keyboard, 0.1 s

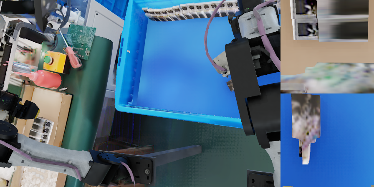R -70 769 193, -29 95 -10, -50 -6 86, 53. L -767 600 62, -4 97 -24, -96 2 27, 81. Camera 882, -47 87 14, 88 47 0

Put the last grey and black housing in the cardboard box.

R> f1 s1 L> x15
